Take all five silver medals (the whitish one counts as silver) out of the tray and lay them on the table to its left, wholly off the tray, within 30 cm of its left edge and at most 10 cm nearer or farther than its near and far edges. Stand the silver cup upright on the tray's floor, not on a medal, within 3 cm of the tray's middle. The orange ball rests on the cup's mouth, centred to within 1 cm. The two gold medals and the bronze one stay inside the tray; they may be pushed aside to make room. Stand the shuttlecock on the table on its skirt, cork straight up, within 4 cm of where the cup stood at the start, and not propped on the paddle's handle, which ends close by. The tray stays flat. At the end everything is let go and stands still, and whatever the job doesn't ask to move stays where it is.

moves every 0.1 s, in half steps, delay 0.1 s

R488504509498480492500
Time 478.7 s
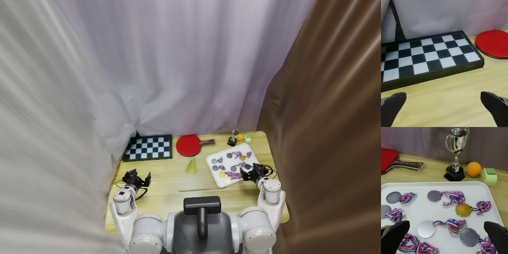C556 R582796372475560576595499532083e578783255 L431793365518557580598500478082e449783245

R477508517497460484500
R473512523497454480495
R471514523497454482495
R471512523497452482494
R473512523495452482500
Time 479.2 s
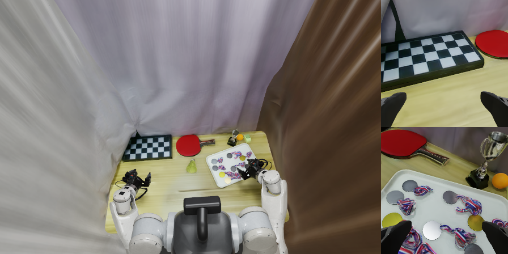C556 R575799377458567561574487566078e595778264 L431793365518557580598500478082e449783245

R473512523495452482495
R473510523497454480500
R471510523497454480495
R471512523495452482500
R475512523495452482500e546448584
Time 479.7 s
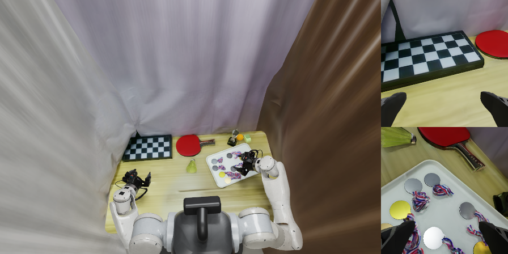C556 R568802382448577538537481591071e609770282 L431793365518557580598500478082e449783245

R475510525497454480500e540444586
R477512525497454478495
R473510523497452480495
R475508525497454482494e494466586
R473508525497454482500e486464587
